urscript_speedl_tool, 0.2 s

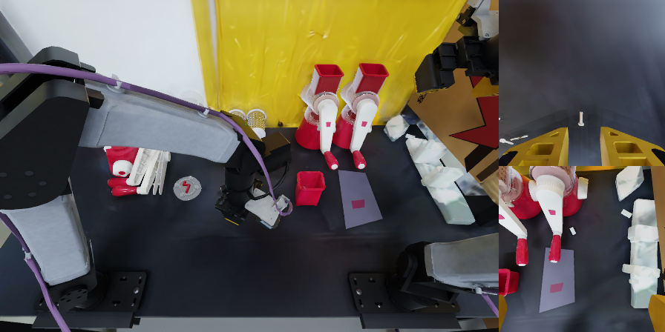R 363 228 362, 2 90 43, 100 0 -4, 93. L -19 500 256, -2 100 -2, -45 -2 -89, 17. Camera 526, 1 78 63, 100 -1 0

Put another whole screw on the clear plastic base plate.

speedl(in_tool([0.000, 0.000, 0.000, 0.00, 0.00, 0.00]), a=5) # right
rq_move(0) # right
speedl(in_tool([0.001, 0.001, -0.002, -0.01, 0.01, 0.01]), a=5) # left
rq_move(206) # left
